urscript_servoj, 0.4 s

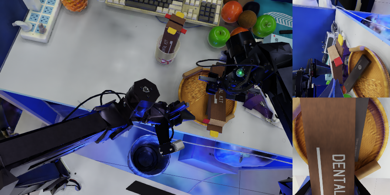R joints 32 126 123 -81 -1 25, 380 -62 122, 4 6 -100, 12 -99 -6, 44. L joints -36 79 38 16 34 102, 267 1 161, 28 -89 -35, -19 30 -93, 0. Camera 80 120 755, 32 2 -95, 32 -94 8
servoj([0.5564, 2.1984, 2.1485, -1.4152, -0.0214, 0.4340]) # right
rq_move(128) # right
servoj([-0.6355, 1.3774, 0.6677, 0.2822, 0.5888, 1.7760]) # left
rq_move(255) # left

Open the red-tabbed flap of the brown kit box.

servoj([0.5564, 2.1984, 2.1485, -1.4164, -0.0214, 0.4341]) # right
rq_move(173) # right
servoj([-0.6397, 1.5423, 0.6850, 0.4378, 0.5878, 1.7587]) # left
